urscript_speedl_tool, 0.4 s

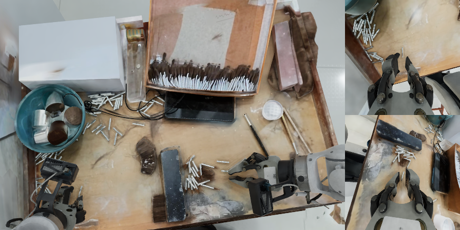R 142 806 56, -86 50 1, -18 -34 92, 15. L -228 805 -3, 7 92 38, 98 2 -22, 14. Camera 837, 0 97 24, 100 0 0

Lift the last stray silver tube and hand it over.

speedl(in_tool([0.021, 0.014, -0.052, 0.00, 0.00, 0.00]), a=5) # right
rq_move(221) # right
speedl(in_tool([0.000, -0.001, 0.000, 0.00, 0.00, -0.01]), a=5) # left
rq_move(228) # left
